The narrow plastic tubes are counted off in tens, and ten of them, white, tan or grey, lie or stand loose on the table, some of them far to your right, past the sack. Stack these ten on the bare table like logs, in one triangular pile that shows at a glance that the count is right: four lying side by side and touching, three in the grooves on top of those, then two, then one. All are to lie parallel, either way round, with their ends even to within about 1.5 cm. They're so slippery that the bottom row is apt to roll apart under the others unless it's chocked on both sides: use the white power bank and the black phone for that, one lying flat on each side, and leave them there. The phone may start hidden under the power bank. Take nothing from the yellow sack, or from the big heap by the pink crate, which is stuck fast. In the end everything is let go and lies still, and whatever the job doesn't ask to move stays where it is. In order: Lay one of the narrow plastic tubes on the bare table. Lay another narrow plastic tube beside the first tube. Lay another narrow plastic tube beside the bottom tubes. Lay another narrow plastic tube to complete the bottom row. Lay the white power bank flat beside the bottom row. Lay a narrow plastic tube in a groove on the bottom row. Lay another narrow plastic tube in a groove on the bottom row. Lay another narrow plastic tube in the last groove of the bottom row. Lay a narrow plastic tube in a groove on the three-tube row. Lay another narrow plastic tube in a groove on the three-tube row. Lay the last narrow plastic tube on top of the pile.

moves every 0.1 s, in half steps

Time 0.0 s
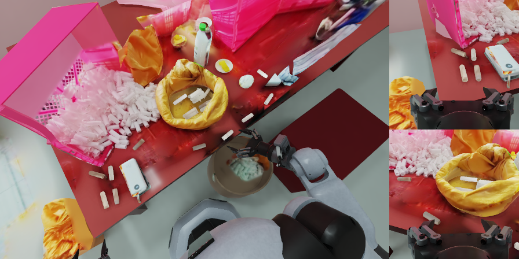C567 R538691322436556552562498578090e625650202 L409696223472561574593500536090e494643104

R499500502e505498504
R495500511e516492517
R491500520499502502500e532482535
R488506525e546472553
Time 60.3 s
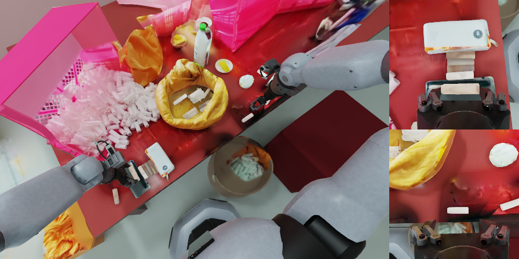C567 R569691360490598516582499557085e598547295 L437713289520597517559502419071e412566225

L591498561508490484490e510520531
L535500525503496493490e503510512
L506500507
L496502503
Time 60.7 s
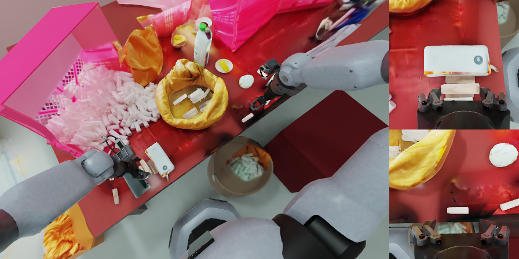C567 R569691360490598516582499557085e598547295 L445713294525595520561500421071e413568228

L497502501
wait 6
L497506501
L498514499
L501528498
L502538496499502502490
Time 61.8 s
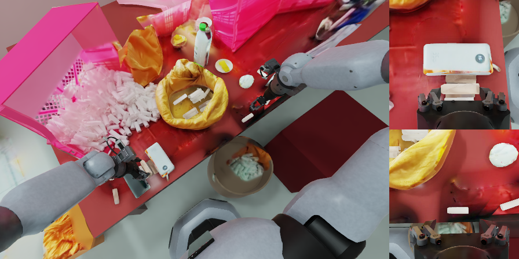C567 R569691360490598516582499557085e598547295 L445717294525595520562500421071e412571229

L502536496e481538502
L500532500e478538496
L503520504
L503510504
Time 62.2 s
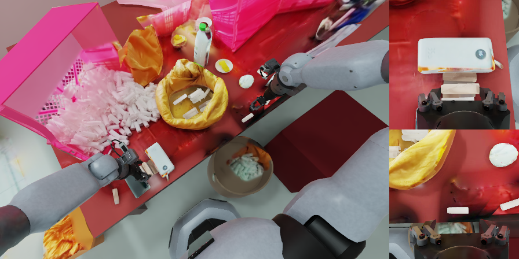C567 R569691360490598516582499557085e598547295 L445722293524595519561500421071e410577230

L499502502502502501514
L499500502502502501510
L502500501500500500507
hold
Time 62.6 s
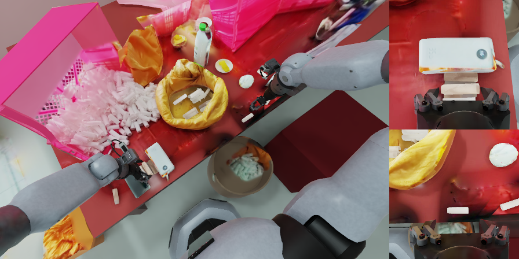C567 R569691360490598516582499557085e598547295 L445723294524595520561501421080e410577229

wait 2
L501482498
L500464500
L501454503e490476473
L502454501e491478472
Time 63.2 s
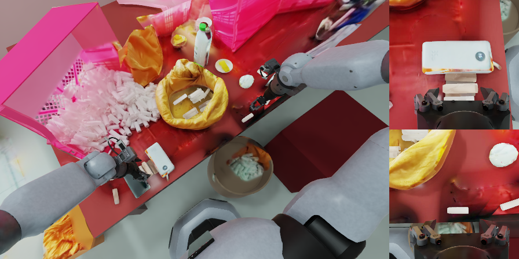C567 R569691360490598516582499557085e598547295 L445716293524595519561501421080e410573227

L504472500
L502490501
hold
hold
L485504480497506507500e504492500
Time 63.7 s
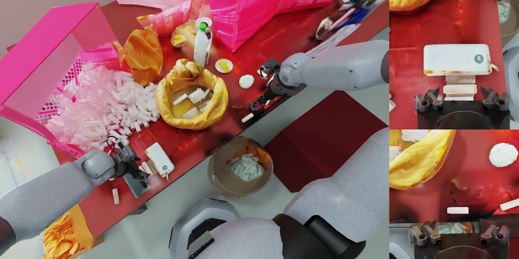C567 R569691360490598516582499557085e598547295 L444714293523595519560501420080e410571225

L444516431486520524500e514476502
L392520383474532545500e528458507
L356506364470538554500e535448505
L359488378473534552500e536448504
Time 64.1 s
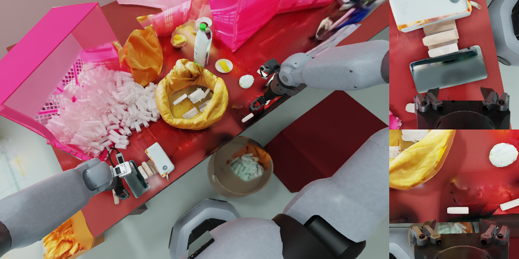C567 R569691360490598516582499557085e598547295 L421716271494600501540503408080e414564226

L401482420481520535500e526464501
L462490464491508514500e511484501
L493496492
hold
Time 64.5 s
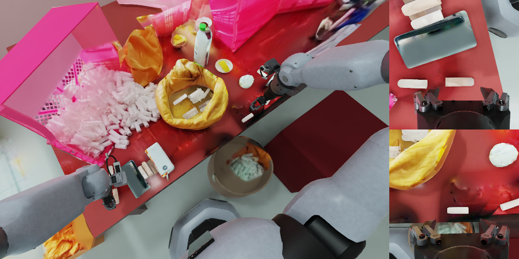C567 R569691360490598516582499557085e598547295 L413715264484599495534501406080e417561226

hold
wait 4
L498506499
L498512499
L497528496
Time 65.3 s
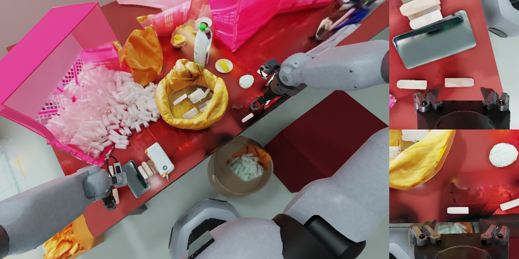C567 R569691360490598516582499557085e598547295 L413716264484599496534501406080e416562227

L496540498
L497546496
L497544496e482540509
L495532497e485532504
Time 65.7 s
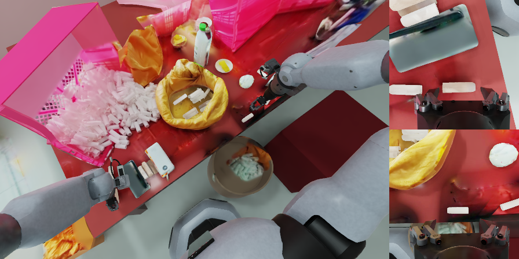C567 R569691360490598516582499557085e598547295 L412724263483598495533501406080e414568230

L498522499
L498510504500500500471
L499504502500500500471
L499502502500500500480
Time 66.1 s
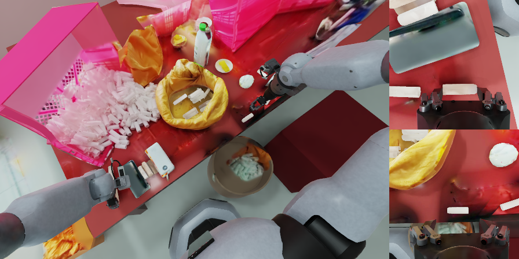C567 R569691360490598516582499557085e598547295 L412726263483598495533501406064e413570230

L501502503500500500489
L501502503500500500489
L502502501501500498489
L502484501
L503468504
L502460505
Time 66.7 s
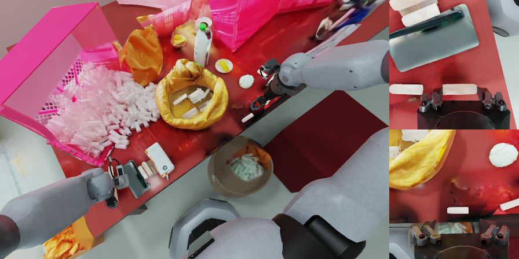C567 R569691360490598516582499557085e598547295 L412722264484599495533501406064e414568228

L505460503
L505476503
L504492502
hold
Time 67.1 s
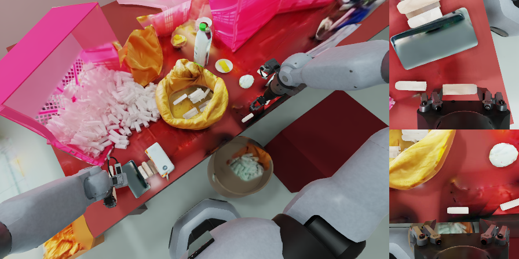C567 R569691360490598516582499557085e598547295 L412718264483599496533501406064e415564227

hold
L520500514503494495490e497504501
L562498556509482485490e491516500
L604490602518468471490e482528500
L625478628522462464490e480534500
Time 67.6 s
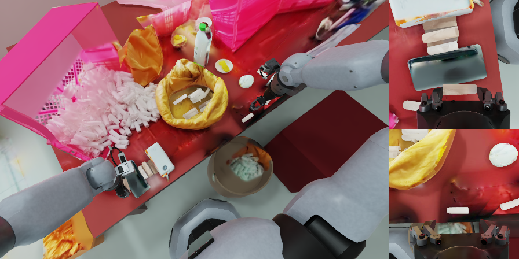C567 R569691360490598516582499557085e598547295 L428717277499600502549502413064e413567227

L615466621521466466490e481532498
L579470586514478476490e487522498
L530486539505490489490e494512499
L504498511
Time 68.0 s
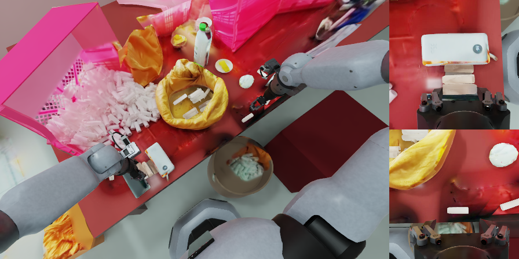C567 R569691360490598516582499557085e598547295 L442713291512599510560501420064e410571227

hold
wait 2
L497512501
L500524500
L500538500
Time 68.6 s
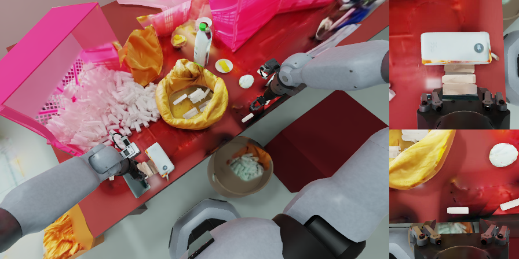C567 R569691360490598516582499557085e598547295 L442716291513599510561500421064e410573228

L500548500e510524527
L498538499e509516522
L496522498
L497508501501500503514
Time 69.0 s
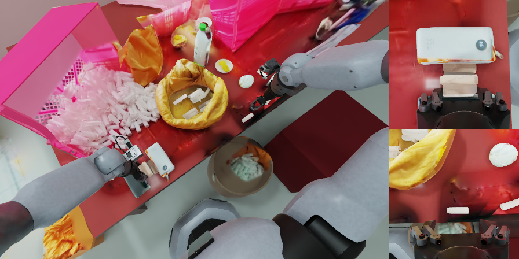C567 R569691360490598516582499557085e598547295 L441722291512599510561501421065e411577231

L499504502502502501510
L501502498500502500507
hold
hold
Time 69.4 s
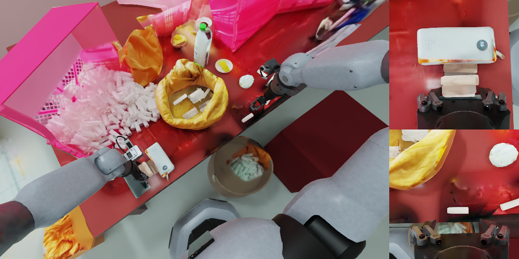C567 R569691360490598516582499557085e598547295 L441722291512599511560501420073e411576231

hold
L499484497
L501466498
L501454503500500500511
L501454503500500500511
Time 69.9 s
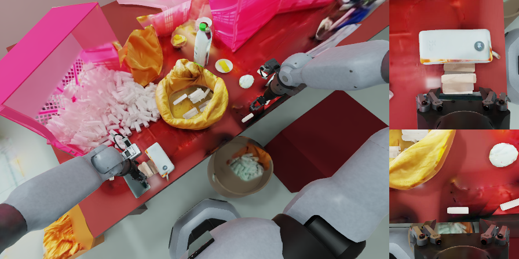C567 R569691360490598516582499557085e598547295 L441716290512599510560501420079e411573229

L501472503502500501508
L502488501
hold
hold
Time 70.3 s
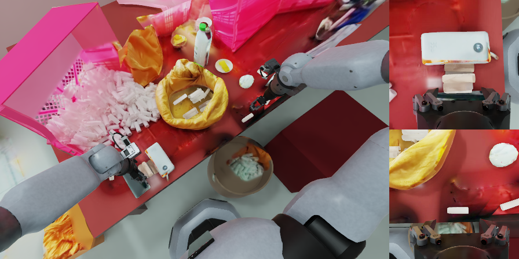C567 R569691360490598516582499557085e598547295 L441713290512599510560501420083e412571228

hold
L492500503500502500500e500500500
L469504505499510506500e500504504
L434510509498520514500e503506508
L406512507492526521500e505508513
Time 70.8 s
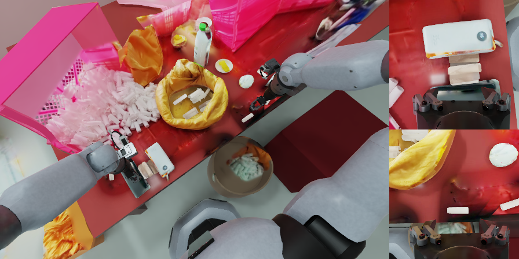C567 R569691360490598516582499557085e598547295 L433714291506600507551503414083e412571229

L386512503490530526500e506510516
L376506501487530527500e507510514
L379500494485524526500e507510514
L396494495489518524500e506508512
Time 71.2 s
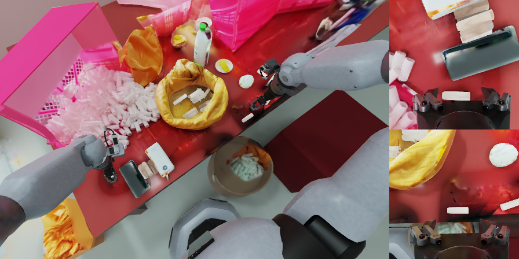C567 R569691360490598516582499557085e598547295 L409715290488599499532503405083e413573231

L435496498493512514500e504504506
L474500499496504505500e502504505
L494500499
hold
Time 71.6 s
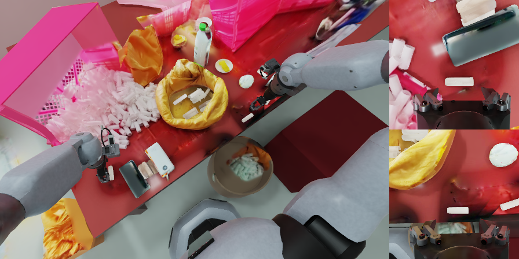C567 R569691360490598516582499557085e598547295 L403714290484599496529501404083e413573232

hold
hold
L497508501
L498514499
L499528497
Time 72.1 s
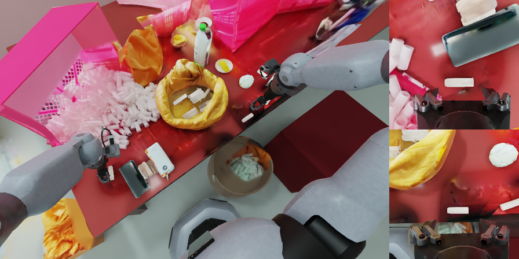C567 R569691360490598516582499557085e598547295 L403716290484599496529501404083e413574232

L496538498
L495544496e484542501
L495544497e483544499
L500534500
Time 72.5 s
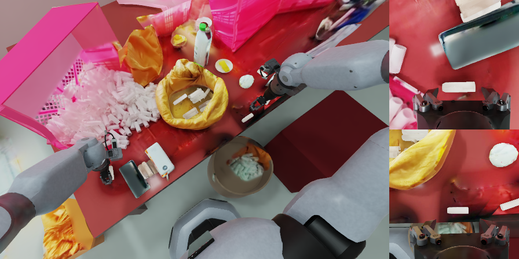C567 R569691360490598516582499557085e598547295 L402724289484599496529501404083e411581233

L499522502
L498510504502500501468
L501504503502502501468
L502500501500502500478
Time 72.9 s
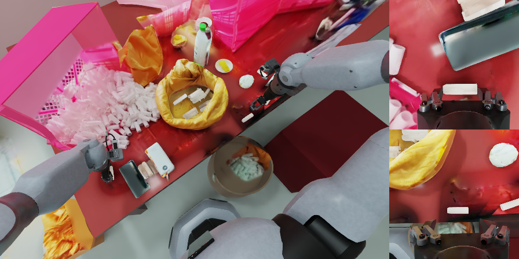C567 R569691360490598516582499557085e598547295 L402726289483599497528502404064e411583234

L503500499500500500489
L500500500500500500489
L500500500500500500489
L504486502
L505472503
L516446499
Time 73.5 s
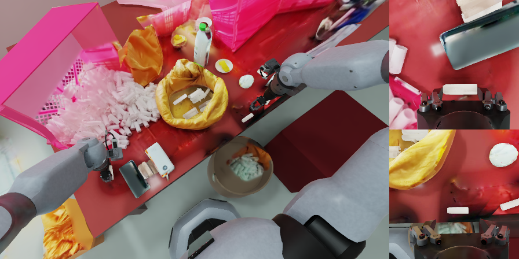C567 R569691360490598516582499557085e598547295 L403722289483599496528501404064e411580233

L528430491e497452470
L528440491e496460471
L526460492
L514482493
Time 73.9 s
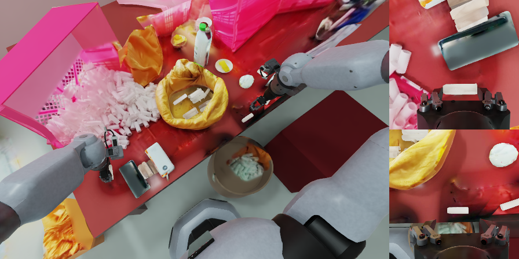C567 R569691360490598516582499557085e598547295 L407712288483599497528502404064e411573229

L508494497
hold
hold
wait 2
L514502502502498496490e498500499
